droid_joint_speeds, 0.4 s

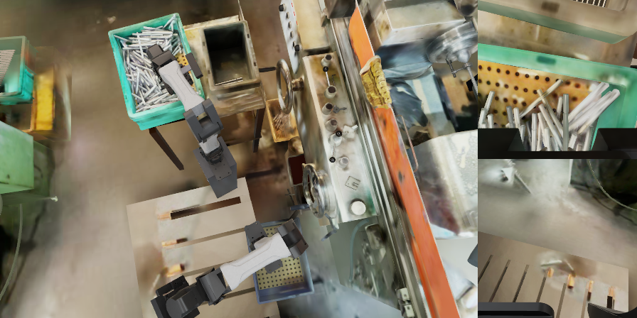R joints 1 72 70 -41 0 1, -332 -214 206, -73 -1 -68, 0 100 -1, 74. L joints -85 85 78 -76 14 97, -24 493 145, 23 14 -96, -3 -99 -15, 24. Camera -75 -144 1292, 12 22 -97, 88 -48 0

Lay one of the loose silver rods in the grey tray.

[0.00, 0.00, 0.00, 0.00, 0.00, 0.00, 0.01, -0.01, 0.12, -0.01, 0.00, 0.00, 0.01, 0.67]
